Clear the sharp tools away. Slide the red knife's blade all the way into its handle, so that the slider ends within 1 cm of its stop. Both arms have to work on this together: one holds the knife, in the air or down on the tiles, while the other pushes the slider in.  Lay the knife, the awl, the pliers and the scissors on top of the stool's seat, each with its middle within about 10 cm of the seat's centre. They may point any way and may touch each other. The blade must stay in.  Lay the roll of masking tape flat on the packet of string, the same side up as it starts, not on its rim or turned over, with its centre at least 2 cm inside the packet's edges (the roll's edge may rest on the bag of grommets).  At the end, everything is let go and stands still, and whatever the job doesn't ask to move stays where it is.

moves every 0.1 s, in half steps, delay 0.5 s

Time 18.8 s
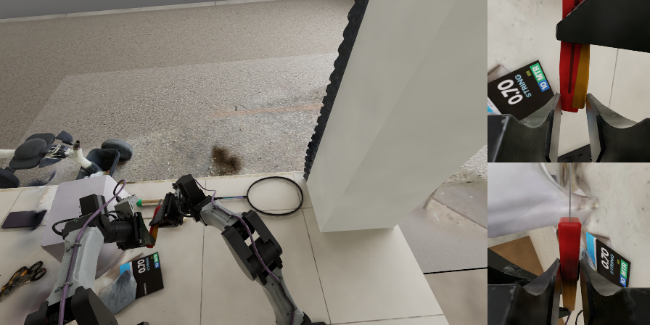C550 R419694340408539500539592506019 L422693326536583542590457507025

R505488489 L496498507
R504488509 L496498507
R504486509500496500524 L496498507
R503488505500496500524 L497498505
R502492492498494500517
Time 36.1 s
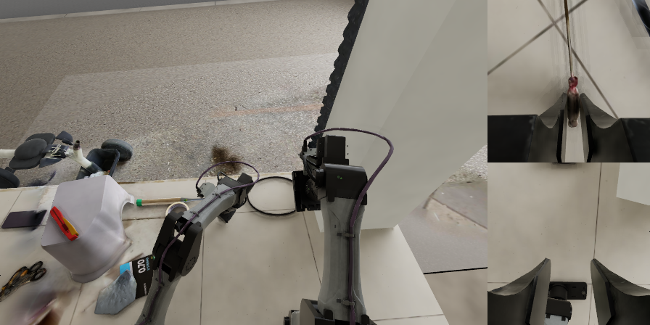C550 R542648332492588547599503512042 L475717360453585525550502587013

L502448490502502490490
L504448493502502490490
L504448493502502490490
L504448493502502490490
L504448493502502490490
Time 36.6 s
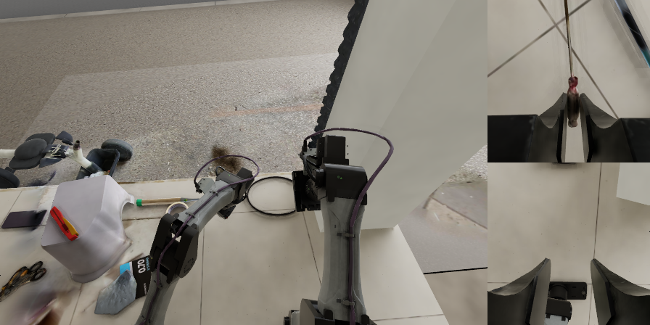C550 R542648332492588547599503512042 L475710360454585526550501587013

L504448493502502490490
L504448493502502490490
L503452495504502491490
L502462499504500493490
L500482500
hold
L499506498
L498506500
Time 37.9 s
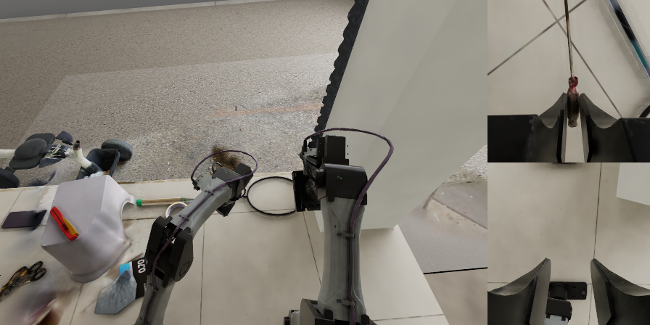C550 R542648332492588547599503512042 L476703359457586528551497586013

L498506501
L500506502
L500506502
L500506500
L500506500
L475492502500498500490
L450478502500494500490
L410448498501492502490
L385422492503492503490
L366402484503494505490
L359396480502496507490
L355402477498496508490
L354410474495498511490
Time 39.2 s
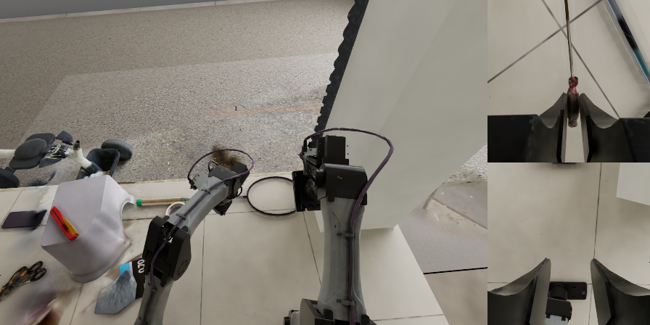C550 R542648332492588547599503512042 L471702359457586526548498587013

L357408477495498511490
L360400482500498510490
L358394484510498511490
L354396481516500512490
L351410480519500513490
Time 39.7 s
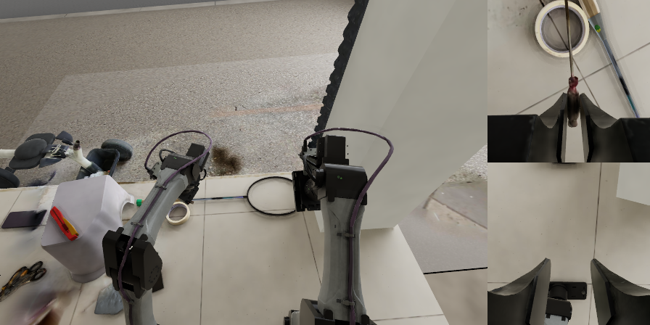C550 R542648332492588547599503512042 L444681359455585526540493591013

L346418489525500516490
L341440502523500516490
L336458515519502515490
L338484522515502516490
L342496529518504517490
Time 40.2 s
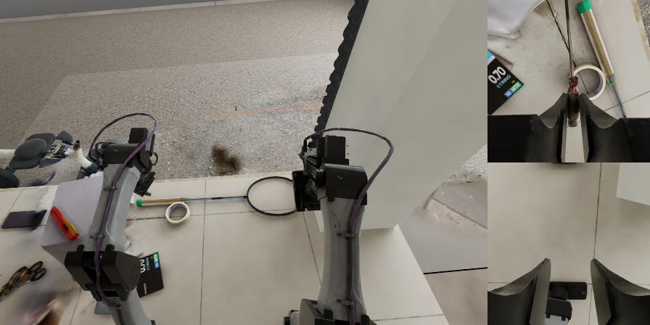C550 R542648332492588547599503512042 L412663354449582525533492594013

L375526541509506513490
L404556546501508504490
L441578549493510496490
L463594549488510491490
L488584549492510492490
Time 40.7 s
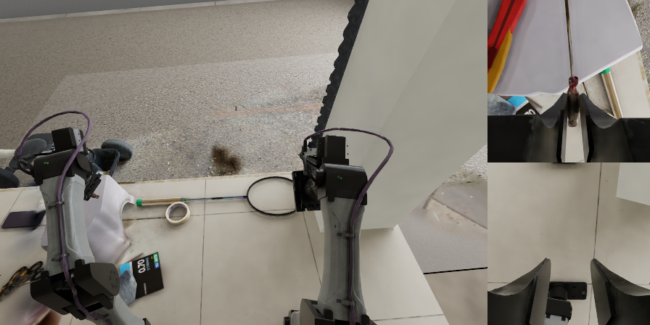C550 R542648332492588547599503512042 L378653346441576526526488596013

L501572546493508494490
L506564541495506495490
L505562540495506495490
L505568538492506492490
L507570539490506491490
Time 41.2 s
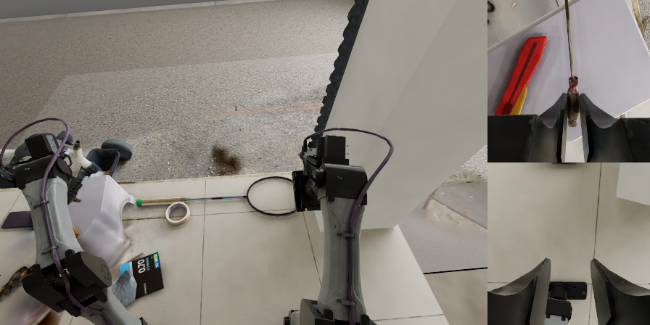C550 R542648332492588547599503512042 L365660347441578523527492596013

L502562533492504492490
L498546526495502495490
L498538524497502495514
L498538524497502495514
L498538524497502495513
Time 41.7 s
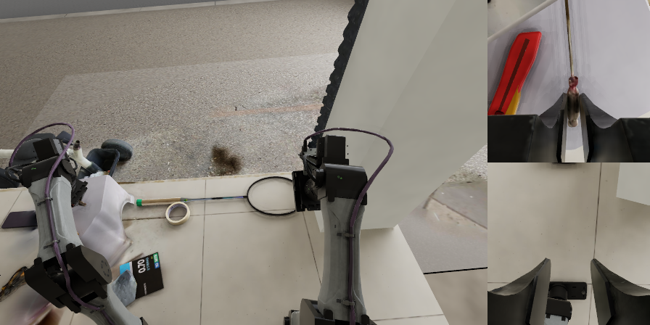C550 R542648332492588547599503512042 L365667347445581520528496596013

L499538522
L499540522
L499538520
L499538520
L499518520
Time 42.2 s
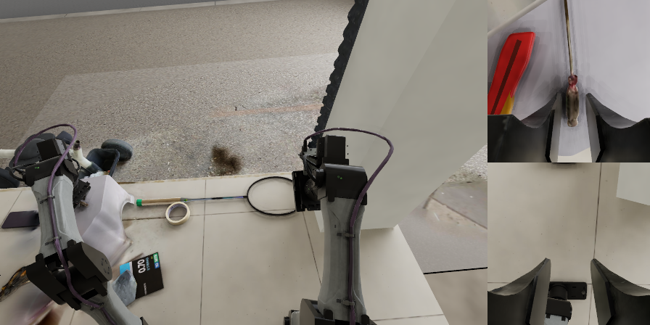C550 R542648332492588547599503512042 L365669348446582519529497596025

L499496520
L500496518
L503500511
L505510505
L504514509
L501512513
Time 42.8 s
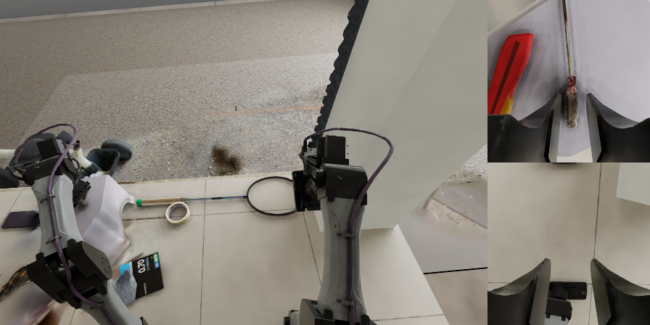C550 R542648332492588547599503512042 L365669349446582519529497596026

L499510514
L499508514
L499508514
L499508514
L498508516
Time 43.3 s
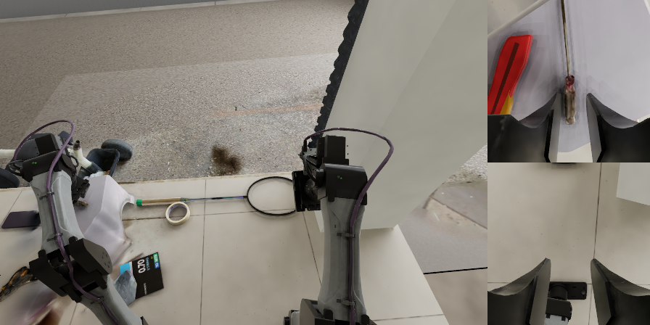C550 R542648332492588547599503512042 L365667349447583517529498596026

L498508516
L498508516
L498508516
L498508516
L498508516
L498508516
L498508516
L499508514
L499504514
L499502512
L499502512
L499502512
L499502512
L499502512
L499502512
L499484514513500507500
L499466514521500514500
L493430511532500522500
L488386505542500529500
L447386481545478526500
L410404455545458517500
L376454426539438508500
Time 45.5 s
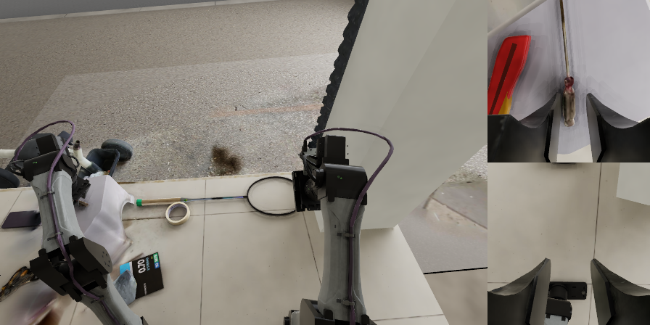C550 R542648332492588547599503512042 L365668349448583517529499596026

L355490413537428501500
L358516416533424498500
L367538422532424496500
L371566431528422495500
L372594435523420491500
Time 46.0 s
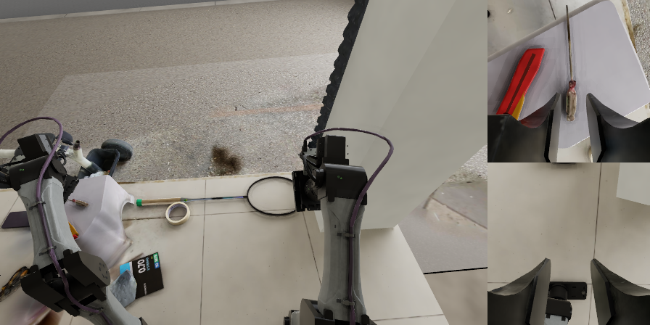C550 R542648332492588547599503512042 L359658346439575525521485597026

L374612434520420493500
L377614433518418494500
L378606429519416505500
L378600429519414513500
L394592439516422518500
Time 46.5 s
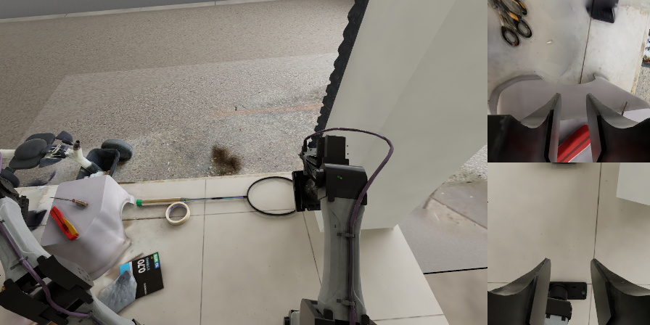C550 R542648332492588547599503512042 L333663327436576506473470592026

L408590448514428520500
L429588464505450514500
L445590472499468506500
L460576480496480501500
L467560484496486501500
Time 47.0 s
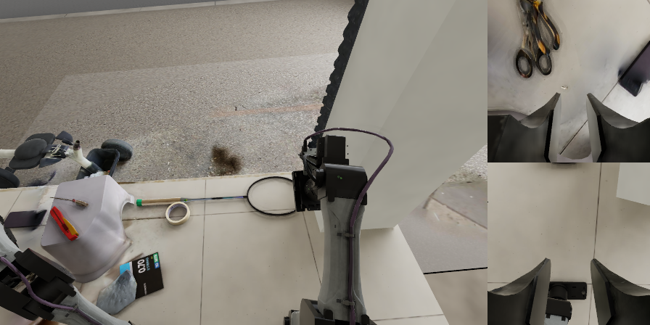C550 R542648332492588547599503512042 L313688314446582483432469566026

L473528485497490505500
L477508486498492508500
L479498486498492510500
L479496486498492510500
L479496486498492510500
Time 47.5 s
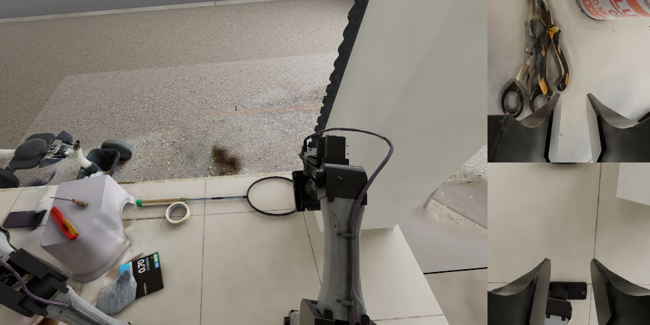C550 R542648332492588547599503512042 L305708310453584472418470549026

L479498486498492510500
L479496485498492510500
L479498485498492510500
L479498485498492510500
L481498485498492510500
L481498485496492507500
L482498483496492507500
L483498484496492507500
L486502482497492505500
L486504482495492505500
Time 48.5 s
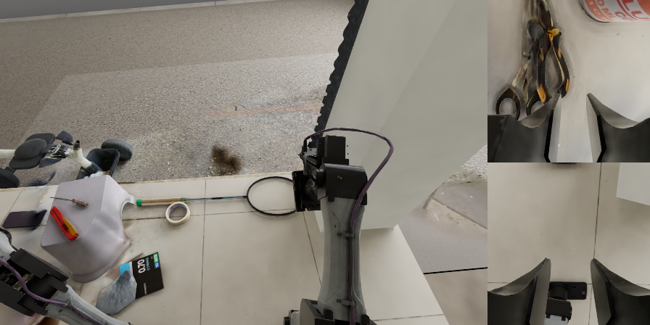C550 R542648332492588547599503512042 L305711310453584472417470548026

L486504482495492505500
L486504482495494505500
L488506481495494505500
L488508481495492505500
L488508481495494505500
L488508481495492505500
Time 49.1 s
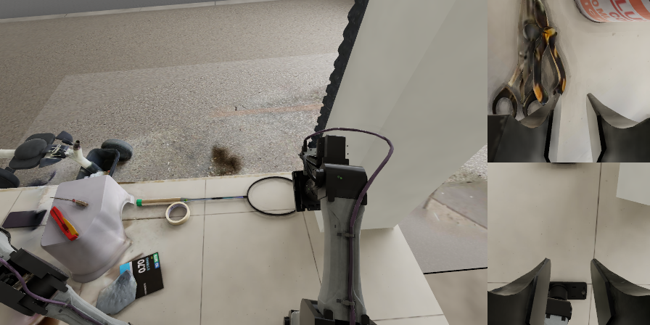C550 R542648332492588547599503512042 L304710310452584472418469547026

L488508481495494505500
L488508481495494505500
L488508481495492505500
L488508481495494505500
L483518469494488507500
L478530457493484511500
L478540455491484510500
L480544456492484508500
L478532472494488509500
L482534481492490508500
L489542485491492502500
L497550487490494498500
L500548490489494495500
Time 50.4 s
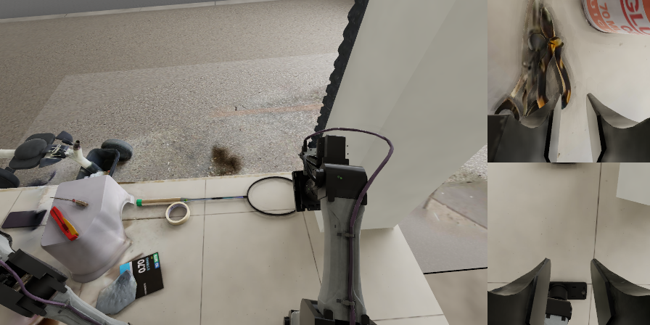C550 R542648332492588547599503512042 L303714307453583470416469545026

L500540492491494496500
L502546490489494493500
L509552490490494491500
L514558487487494486500
L517564488486496482500
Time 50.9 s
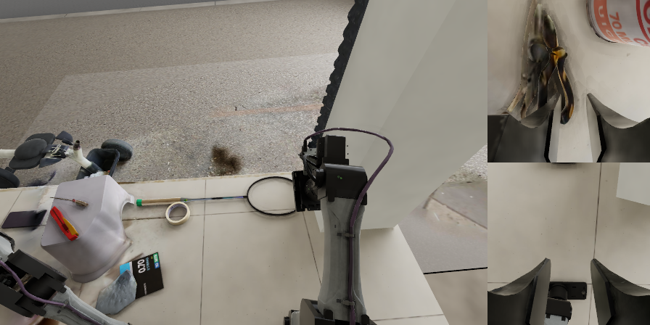C550 R542648332492588547599503512042 L302718307453582468416469544026

L518564484487496485500
L521564481487496485500
L524564479489496485474
L524564479489496485474
L521560482489496487487
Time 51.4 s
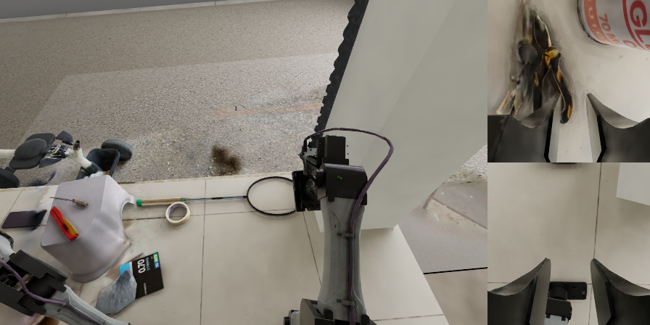C550 R542648332492588547599503512042 L299718308453582468416469543026

L523562481489496485489
L523562481489496485489
L523562481489496485489
L522538485491498494490
L521516491496500501490
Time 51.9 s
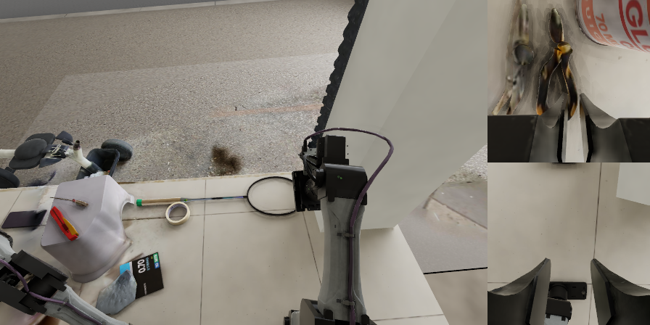C550 R542648332492588547599503512042 L299718308454582467415469543012

L519474488500500508490
L515430489503502513490
L513412491502502509490
L503392495503502511490
L499402498503502511490
L497414497503502511490
L497428497504502509490
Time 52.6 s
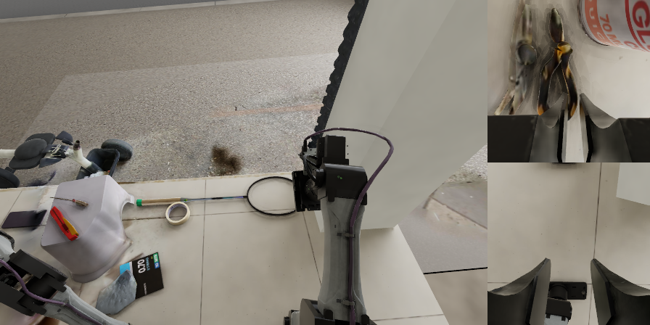C550 R542648332492588547599503512042 L300718307452582468415467542012

L497438497502502509490
L495438497501500511490
L495440497501500511490
L495442497503500511490
L492442498503500511490
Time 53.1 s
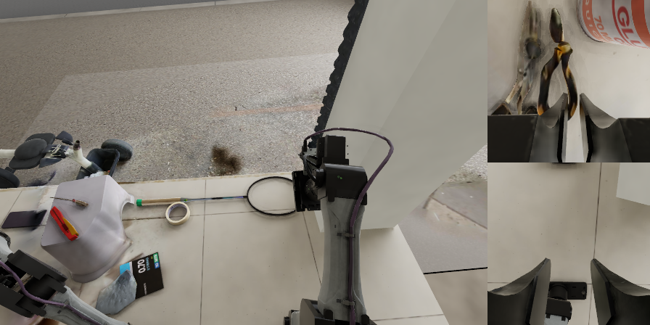C550 R542648332492588547599503512042 L301712307452582468416467543012

L492442498503500511490
L492440498503500513490
L492440498503500513490
L492440498503500513490
L493442496501500511490
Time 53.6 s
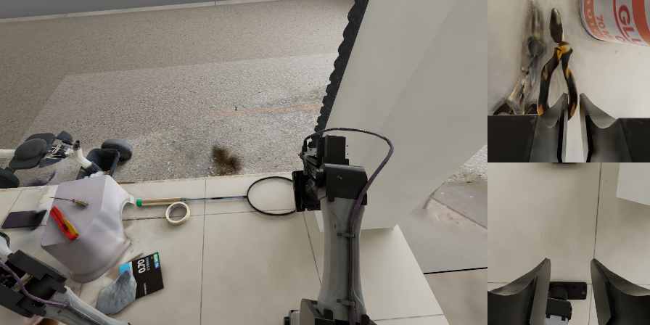C550 R542648332492588547599503512042 L302712307453582468416468543012

L495442497501500511490
L495446497501500511490
L493448496501500511490
L493452496501500511490
L495454497501500511490
L495454497502500509490
L497456495500500508490
L497460495500500508490
L495458495500500508490
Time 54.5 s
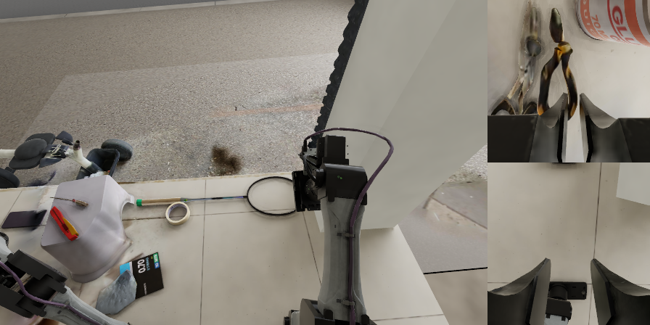C550 R542648332492588546599503512042 L302710307452582469416467543012

L495460495500500508490
L497460495500500508490
L495460495500500508490
L504438501501508511490
L510418509503516513490
L524374520501534515490
L529340534502550517490
L535316544501564521490
L543308542499570522490
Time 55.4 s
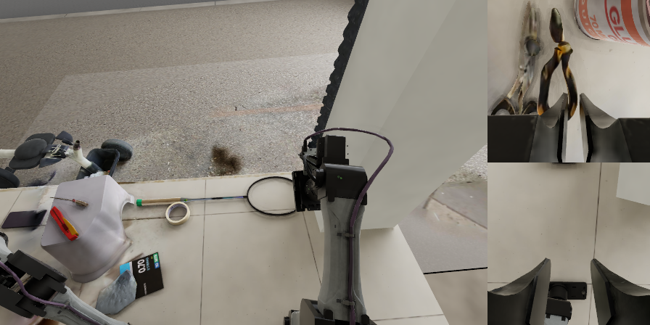C550 R542648332492588546599503512042 L302709307451582469416467544012

L554314540496574526490
L560320542493578529490
L582334551491584529490
L601348560487588526490
L627386570483588518490
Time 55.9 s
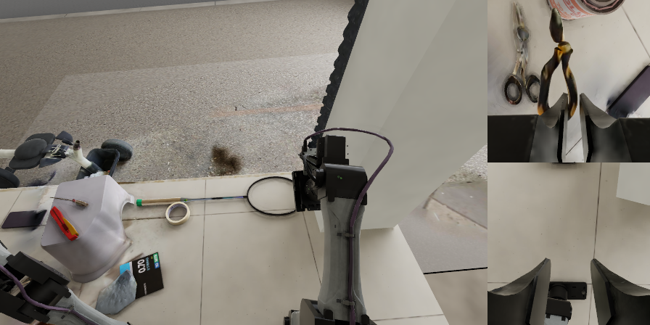C550 R542648332492588547599503512042 L307687310441579482431462561012

L646420575477588509490
L658458576473584500490
L666482572472580495490
L667490568474574496490
L668486562478572499490
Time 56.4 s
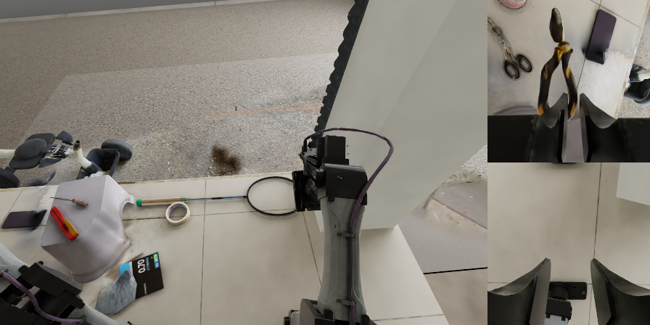C550 R542648332492588547599503512042 L321656318429569511473458587012

L645496548480566497490
L621510536479560495490
L580534520481538493490
L552550513483522492490
L524568504489508493490
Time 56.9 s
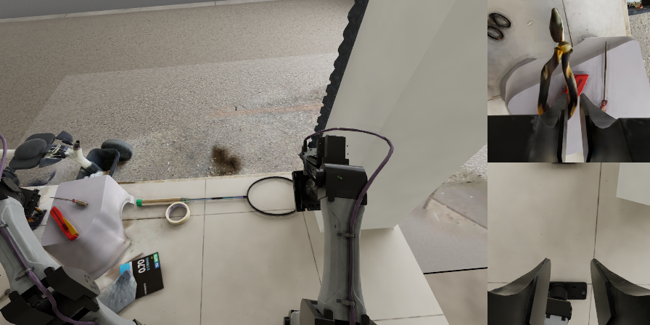C550 R542648332492588547599503512042 L352651335444576533520474594012

L508574500493502496490
L497556503
L492526515511502507490
L491504518518502511490
L494512517514502510490
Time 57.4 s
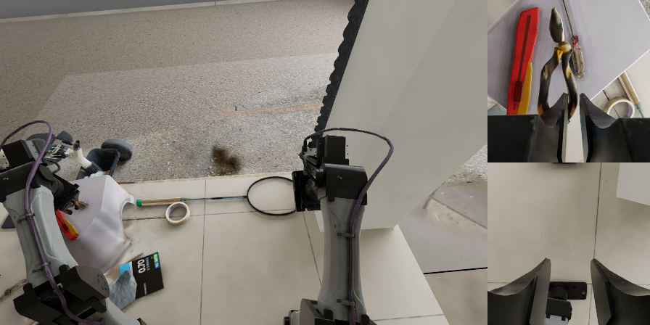C550 R542648332492588546599503512042 L372657341459584536546485588012

L496522516511502507490
L498532516507502504490
L495534513
L491534510502500500490
L491534510500500500514
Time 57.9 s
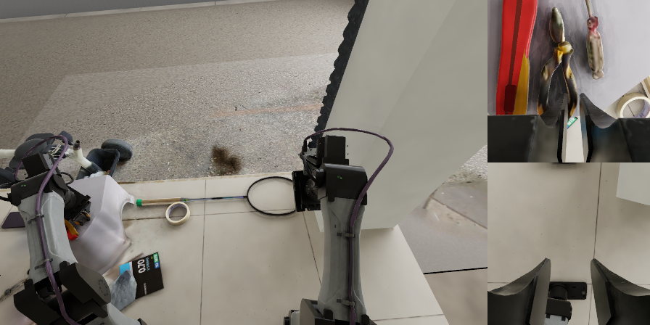C550 R542648332492588546599503512042 L374668338462587531546488588012

L491534510498500500513
L491532510498500500511
L492532506
L492532506
L492532506
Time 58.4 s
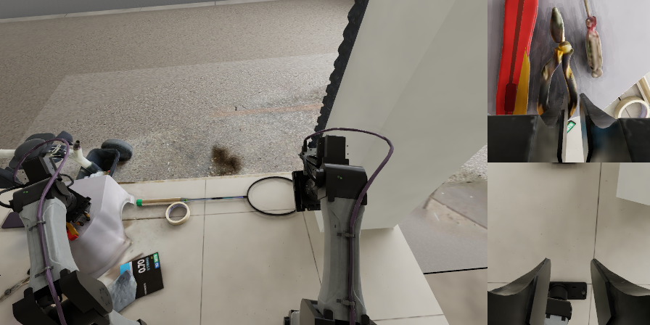C550 R542648332492588546599503512042 L374668338459584535546486588012

L492516506
L492500506
L493500504
L493500504
hold
L496500501
L496500501
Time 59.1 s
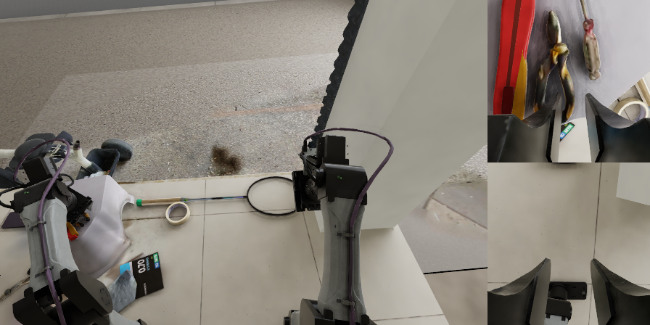C550 R542648332492588546599503512042 L374668339459584536546485587024

L496500501
L496500501
hold
hold
hold
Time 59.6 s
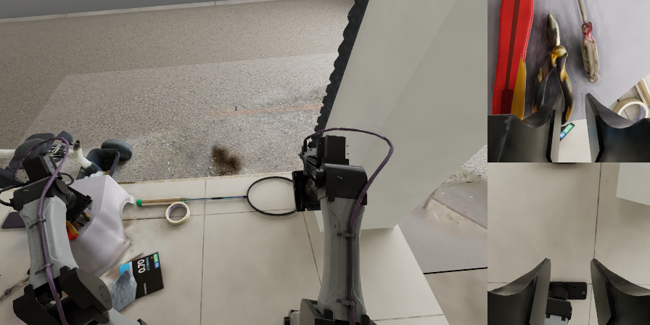C550 R542648332492588546599503512042 L374668339460584535546485587024

hold
L498474501503500503500
L498450501505500503500
L485416492509494506500
L476396482510490509500
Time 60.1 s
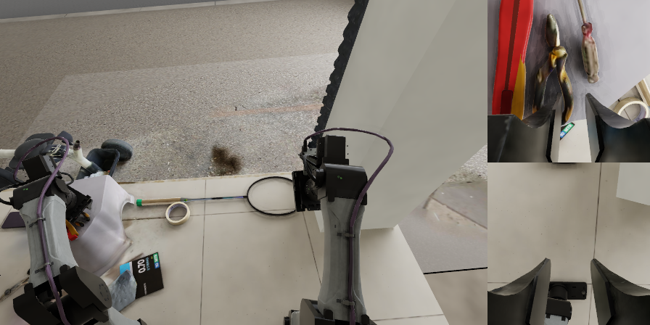C550 R542648332492588546599503512042 L374669340460585535546486587024

L435434447504468509500
L394482412497444505500
L366538391489426501505
L357558395489418501505
L361574404493418504506
L365588413494418507500
